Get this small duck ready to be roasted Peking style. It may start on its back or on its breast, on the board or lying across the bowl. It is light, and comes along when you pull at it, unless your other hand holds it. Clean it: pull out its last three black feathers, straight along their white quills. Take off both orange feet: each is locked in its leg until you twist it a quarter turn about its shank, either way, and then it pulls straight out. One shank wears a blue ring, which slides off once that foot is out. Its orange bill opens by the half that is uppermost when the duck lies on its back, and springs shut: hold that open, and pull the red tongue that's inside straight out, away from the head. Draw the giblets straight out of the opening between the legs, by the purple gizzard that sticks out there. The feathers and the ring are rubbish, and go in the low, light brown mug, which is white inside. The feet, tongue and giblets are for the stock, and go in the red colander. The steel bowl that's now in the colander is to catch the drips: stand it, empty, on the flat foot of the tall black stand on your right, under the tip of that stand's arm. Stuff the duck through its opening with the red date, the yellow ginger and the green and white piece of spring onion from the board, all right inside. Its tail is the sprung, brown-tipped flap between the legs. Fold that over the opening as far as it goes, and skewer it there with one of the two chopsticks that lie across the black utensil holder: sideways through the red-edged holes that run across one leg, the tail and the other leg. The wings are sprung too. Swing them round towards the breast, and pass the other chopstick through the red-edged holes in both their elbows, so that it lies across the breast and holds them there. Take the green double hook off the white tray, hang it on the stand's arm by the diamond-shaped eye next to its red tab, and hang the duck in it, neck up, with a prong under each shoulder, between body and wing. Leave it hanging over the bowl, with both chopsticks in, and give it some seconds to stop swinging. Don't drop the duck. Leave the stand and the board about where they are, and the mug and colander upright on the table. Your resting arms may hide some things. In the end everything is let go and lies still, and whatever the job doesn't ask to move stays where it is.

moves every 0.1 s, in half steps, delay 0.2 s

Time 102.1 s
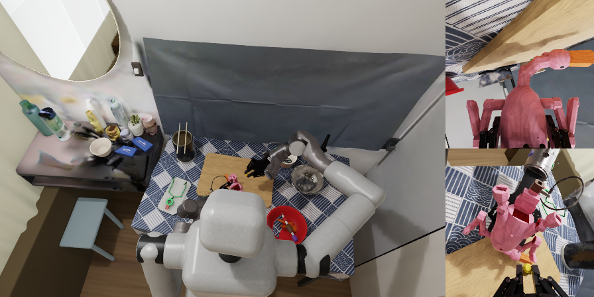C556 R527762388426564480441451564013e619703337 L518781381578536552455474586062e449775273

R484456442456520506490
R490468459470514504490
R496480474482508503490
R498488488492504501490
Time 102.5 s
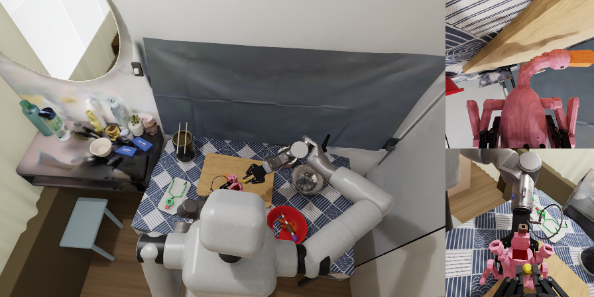C556 R524753377420553473453471583013e623702332 L518781381578536552455474586062e449775273

R499496496
hold
hold
hold
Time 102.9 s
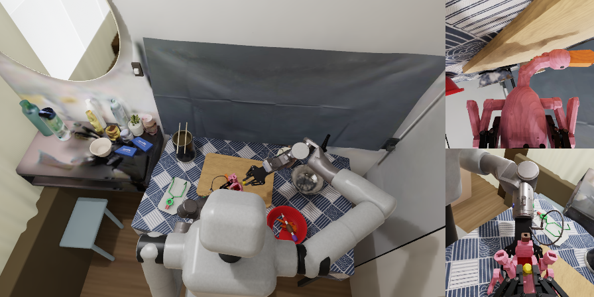C556 R523752376419552473454474585013e624702330 L518781381578536552455474586062e449775273

R485506496
R473516492500502498490
R466526487499502496490
R466530487499502496490
R478528491
R492528497
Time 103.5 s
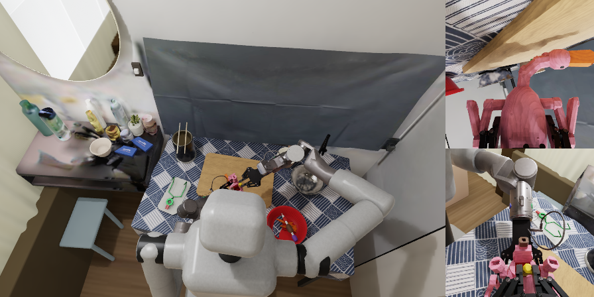C556 R517756375419554475456474586013e623703332 L518781381578536552455474586062e449775273

R498518500
R500508502
R500502502500500500514
R500500500500500500507
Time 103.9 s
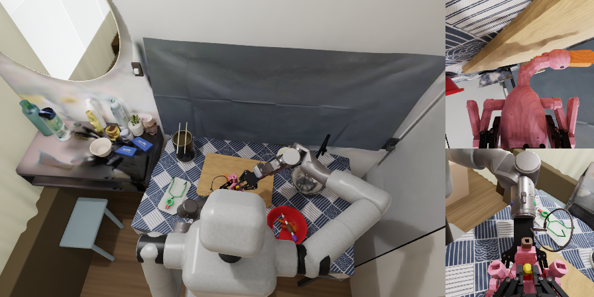C556 R516759374420554474456475586013e622703333 L518781381578536552455474586062e449775273

R500500500500500500505
hold
hold
hold
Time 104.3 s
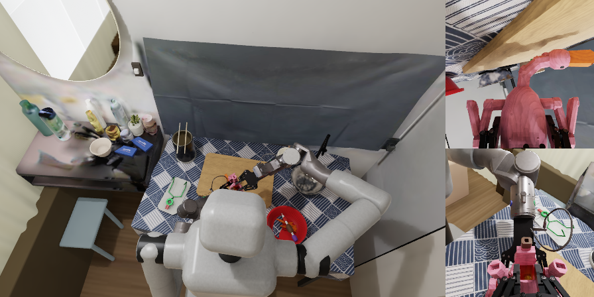C556 R516759374420554475456475586020e622703333 L518781381578536552455474586062e449775273

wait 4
R514486502
R529470506
R546470522507498493500
R557480530514496486500
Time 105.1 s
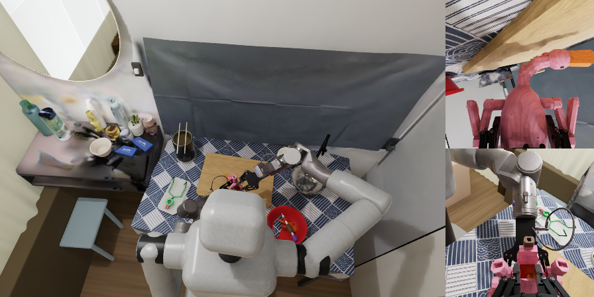C556 R519758374420554473455476586020e622703332 L518781381578536552455474586062e449775273

R563522541525494474500
R564560549533490465500
R562578550535488461500
R557578548535488461500
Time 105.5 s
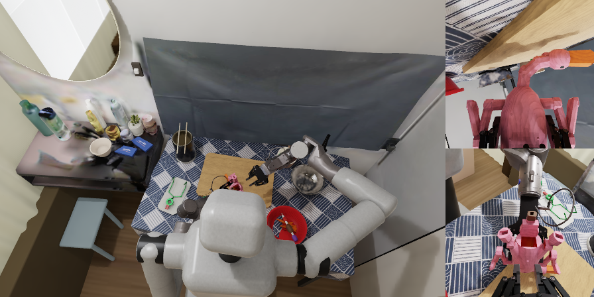C556 R532762381433572480446472579020e623700331 L518781381578536552455474586062e449775273

R557580548534488459500
R557580546532488459500
R552572553529486460507
R549566562526486458507
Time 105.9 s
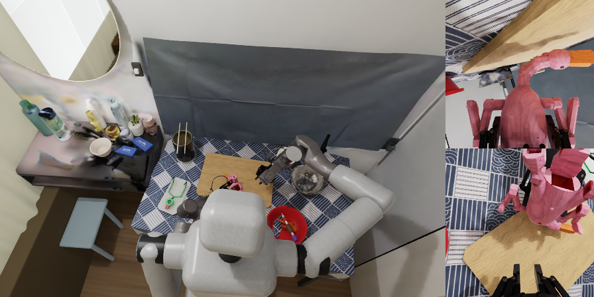C556 R545779392459591497431472566020e620698335 L518781381578536552455474586062e449775273

R544558583522486456505
R541554591516484455500
R534544592512486460500
R528538585511488464500
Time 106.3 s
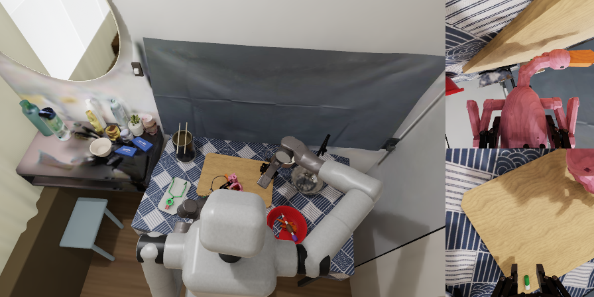C556 R555791408489599510417486554026e611698343 L518781381578536552455474586062e449775273

R521526562508492475500
R511516537504496483500
R507508517501498492500
R501504504
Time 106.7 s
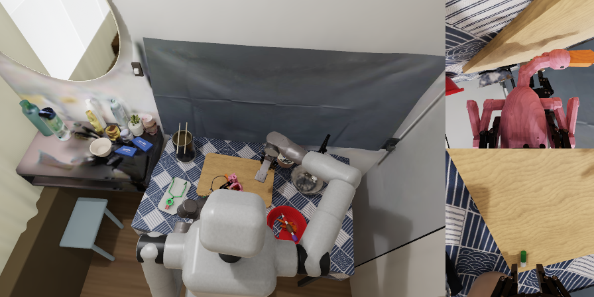C556 R559796422508598516413499549026e600699352 L518781381578536552455474586062e449775273

hold
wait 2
R504514501
R507528505
R509540505
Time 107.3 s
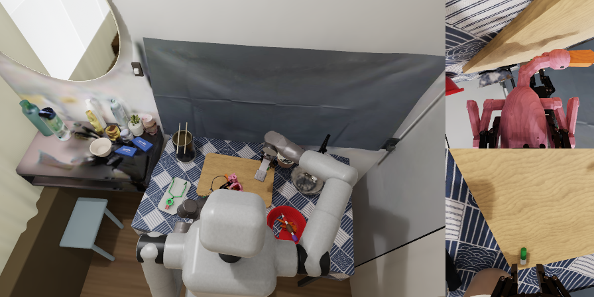C556 R559797422509598516412500548026e598700353 L518781381578536552455474586062e449775273

R509546507
R507538505
R504528501
R500512502
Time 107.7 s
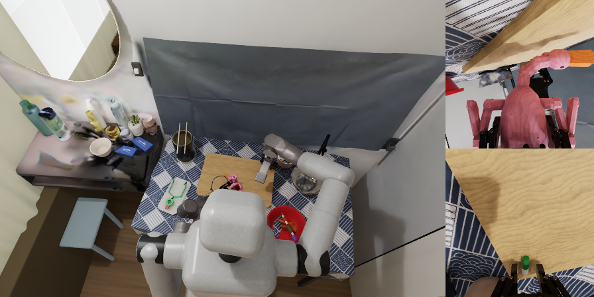C556 R561805424509598516412500548026e597703354 L518781381578536552455474586062e449775273

R500504500
R500504500500502500474
R500504498500502500474
R500504500500500500485
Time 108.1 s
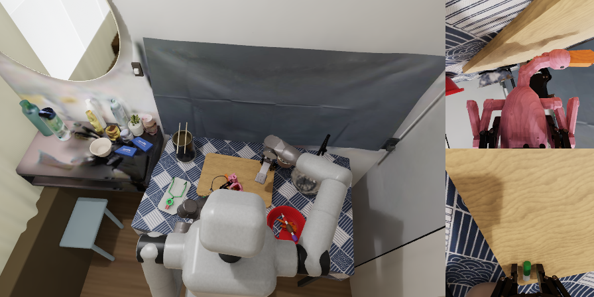C556 R561807424509598516413500549016e596704355 L518781381578536552455474586062e449775273

R500502500500500500492
R500502500500500500492
R500504498498500500492
R497468496499500504492
R493430495499500508492
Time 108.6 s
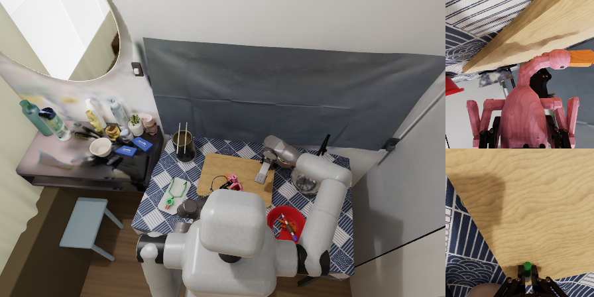C556 R561807424509598516413500549009e597703354 L518781381578536552455474586062e449775273

R475396492498498529492
R457384484494498545492
R458384478493500551492
R456386476495500551492
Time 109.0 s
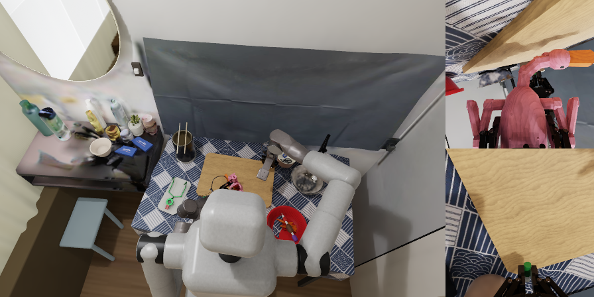C556 R556791420491599511413486548009e604699350 L518781381578536552455474586062e449775273

R455398466491502548492
R452406458484504545492
R448420445480506541492
R446430435475510538492
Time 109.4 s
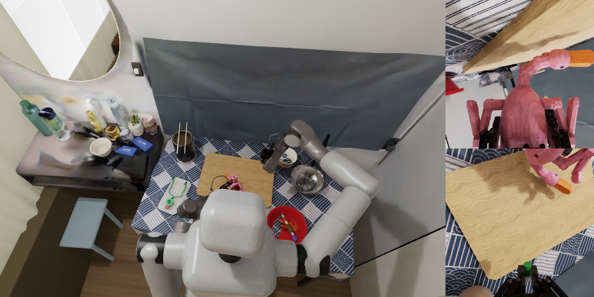C556 R546771412457590503423462552009e613696342 L518781381578536552455474586062e449775273

R444444419468512531492
R443454413464512527492
R440460406461512526492
R440464404459514526492
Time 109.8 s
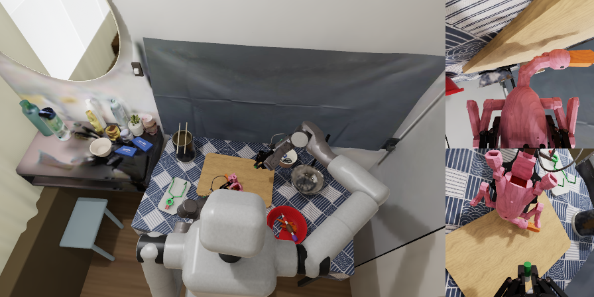C556 R535760396436576488439459567009e618696336 L518781381578536552455474586062e449775273

R444468409463512524492
R450472418467510521492
R465480442476508516492
R478490463485504510492
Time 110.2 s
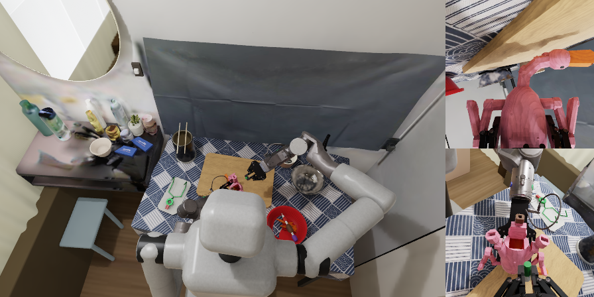C556 R523753379423560477452470583009e622698332 L518781381578536552455474586062e449775273

R490494483493502505492
R497498492
hold
hold
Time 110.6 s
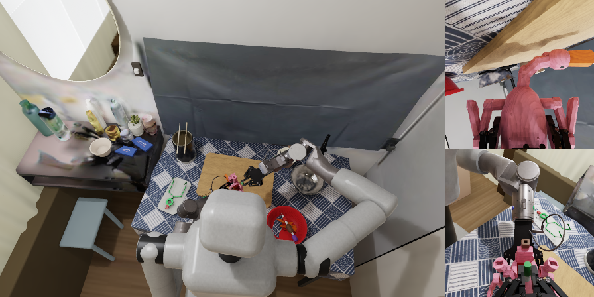C556 R521752374420555474455474585009e623700330 L518781381578536552455474586062e449775273

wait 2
R485508496
R473518494
R468530488498500498492
R470532488
R481530493
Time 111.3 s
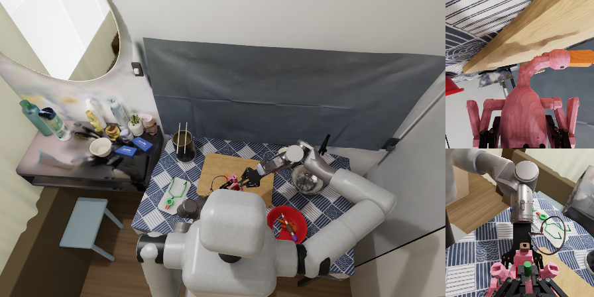C556 R516755373420554475456474586009e623700332 L518781381578536552455474586062e449775273

R492528499
R496516503
R498506502
R500500502500500500514
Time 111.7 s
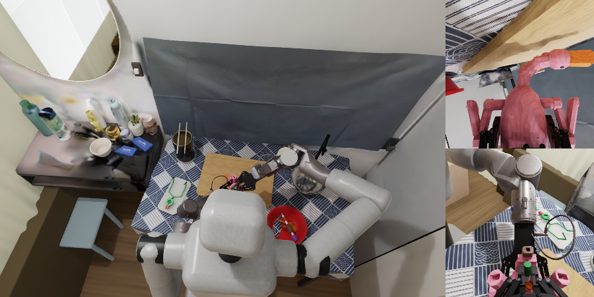C556 R514759372420554474455475586009e621701334 L518781381578536552455474586062e449775273

R500500502500500500507
hold
hold
hold
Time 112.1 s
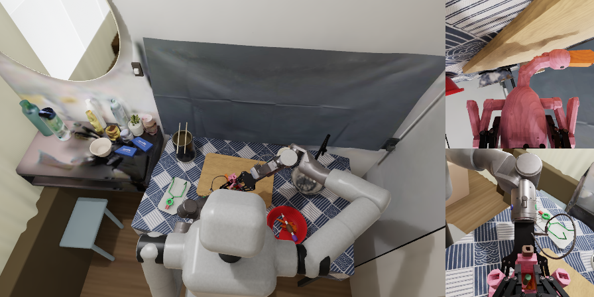C556 R514759373420555474455475586016e621702334 L518781381578536552455474586062e449775273

hold
hold
hold
hold
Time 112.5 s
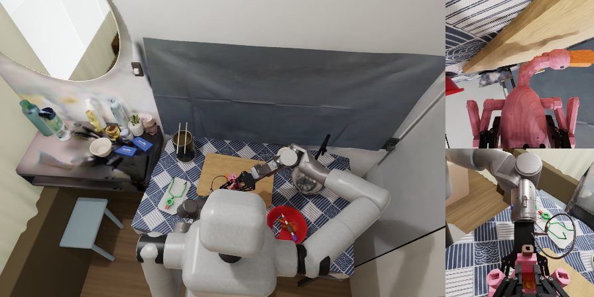C556 R514759373420555474455475586016e621701334 L518781381578536552455474586062e449775273

hold
R515484504
R531468506
R549450503494508501500 L491500522501496508490
R560440493486514500500 L482502543502492514490
R562448471472526500500 L471498577504486526490
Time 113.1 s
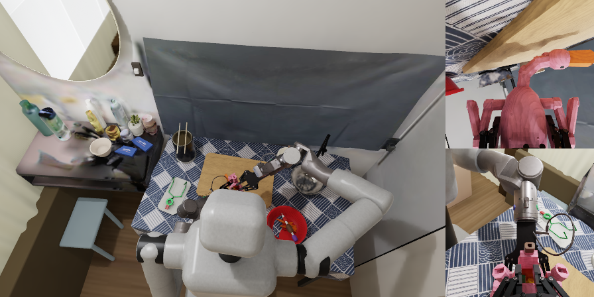C556 R519755372420554473456478587016e624701329 L517782383576538553454473585062e449776276

R558454455460534500500 L460502601503484536490
R542480466451532499540 L456492613505482538490
R522496487451530497540 L454492618503482538490
R500520512447526494540 L460492603507484535490e451496624
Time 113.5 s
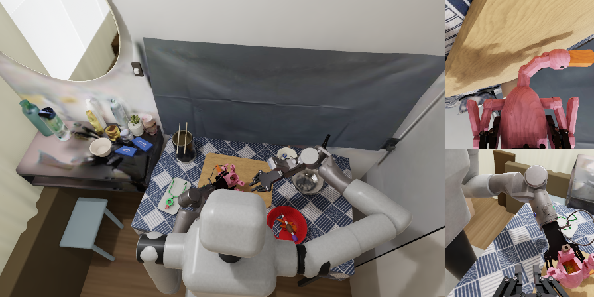C556 R530746366415547476476504597027e630700318 L508783401558553562452461579062e447779292

R486532530445524494523 L463492592513486534490e444488605
R479544537445522494512 L465500564519492534490
R477548540443522494500 L472498544524494529490
R477548540442522492500 L480502513529498522490
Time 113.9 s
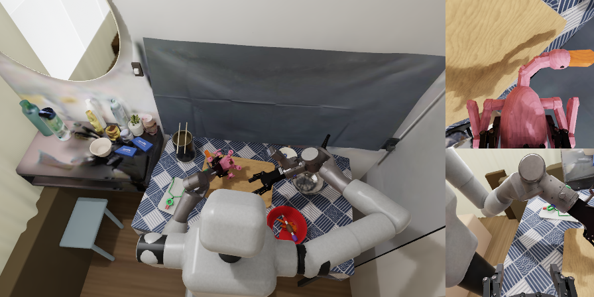C556 R528751370412540475494543590069e628702322 L500782419538559572455444570062e441778309

R477548540442522492500e469530553 L487502492533502519490
R477548540443520494500e469538549 L492508461538506515490
R475546540443522494500 L498504444544512510490
R476546542445522494500 L501512421546516510490
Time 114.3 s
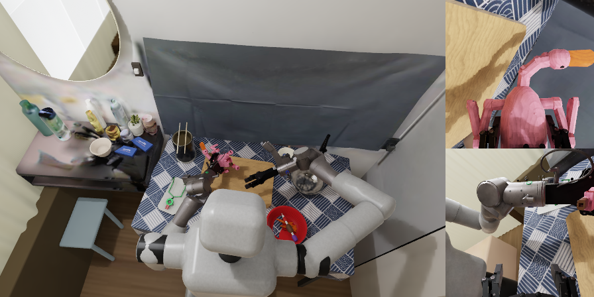C556 R524759378409533473509576564069e622705332 L497779420531542586464422551062e435778301

R477544540445522494500 L502512413548516509490
R477548540442522492500 L504516417542516508490
R477548538442520492500 L504516427537514507490
R479544535449518493500 L501516449525510506490
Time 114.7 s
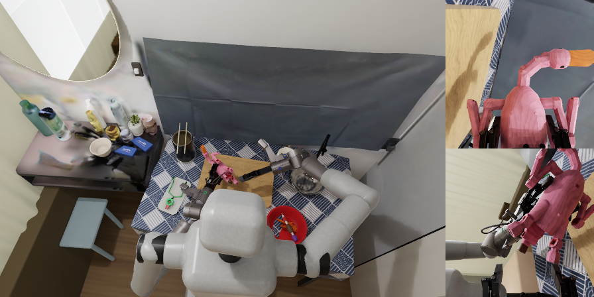C556 R519767387406525477520595525069e615711341 L498778406539511591472407523062e425774282

R482542531457516494500e467530525 L501516465513506504490
R489530520471512496500 L500506486506502501490
R494518511482506499500 L499506494
R499506504492502499500
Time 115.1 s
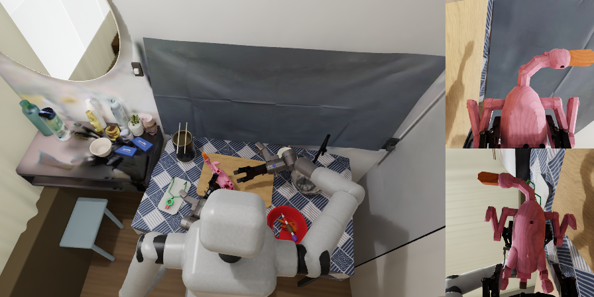C556 R515774393404522481524597492069e608716346 L498780399543500590475404512062e420770275

R500506500
hold
hold
hold
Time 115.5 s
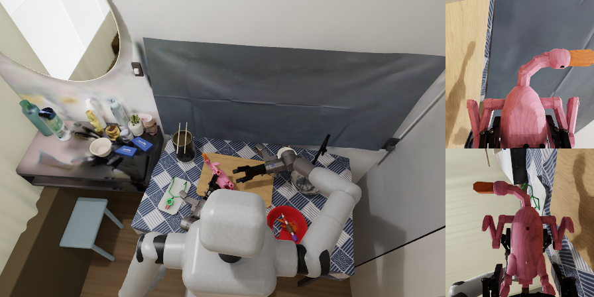C556 R515775394404521481524596489069e607717347 L498780398543500590475404512062e419770275

R479508493498500498500
R458514488497500496500
R441516480
R439516481500498498500
R447514483
R460510486
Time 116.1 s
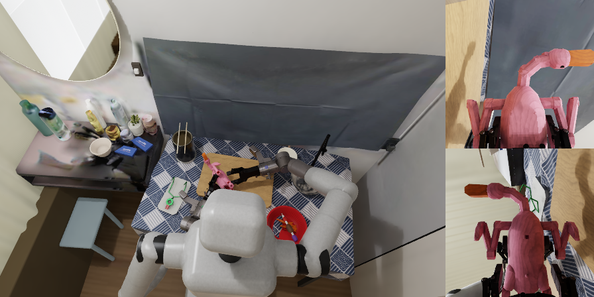C556 R505778393404523482526596488069e604718349 L498780398543500590475404512062e419770275

R478506491
R491502493e500510498
R500502498498500498460
R500498498498500500460
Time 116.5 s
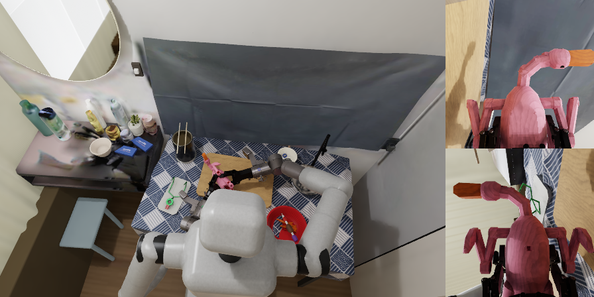C556 R500779391405524481526596488069e602719350 L498780398543500590475404512062e419770275

R500500498500500500460
R500500498500500500460
R500500498500500500460
hold
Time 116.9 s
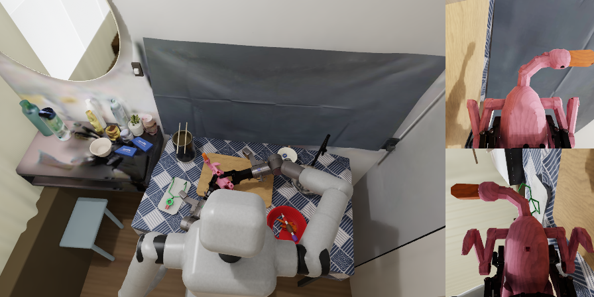C556 R500779391405523481526596487063e602719350 L498780398543500590475404512062e419770275

hold
hold
hold
hold
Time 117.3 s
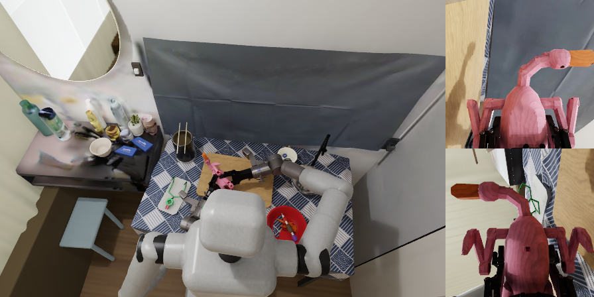C556 R500779391405523481526596487063e602719350 L498780398543500590475404512062e419770275

L500500500500500500514
L500500500500500500509
L491500481500500500508
L482502460
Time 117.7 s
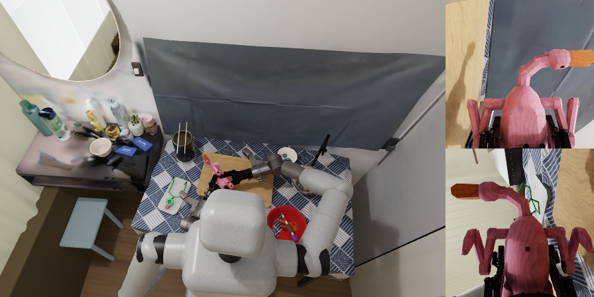C556 R500779390405524481526596487063e602719350 L498780398543500590475404512067e418769274

L465502440501498504500
L454504432501498506500
R511502505507494495490 L440504464509492517500
R521504505514490488490e506494497 L431504498514486528500
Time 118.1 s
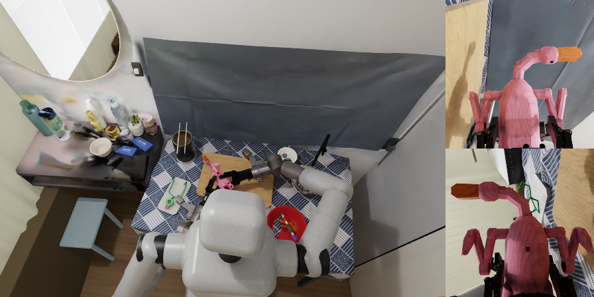C556 R499779390405524481526596487063e602719350 L492778389542498591476403509069e414764268

R536504509529482476490e510476499 L418496534522480537500e497496494
R548504509540476468490 L413494555524476543500e507510507
R550502511542474468490 L408494566524474543500
R552504511544472465490 L411492567525476545500
